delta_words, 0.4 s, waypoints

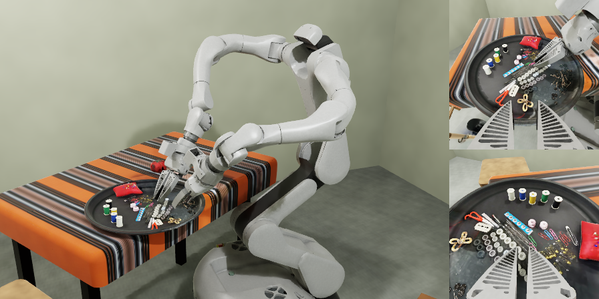R -246 788 1637, -45 80 -39, -66 -1 75, 18. L -145 725 1470, -49 74 46, 69 0 73, 47. Camera 826, 0 34 94, 100 0 0

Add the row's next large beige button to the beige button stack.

R down 19 near 2 cw 1 close 1 L right 0 open 2
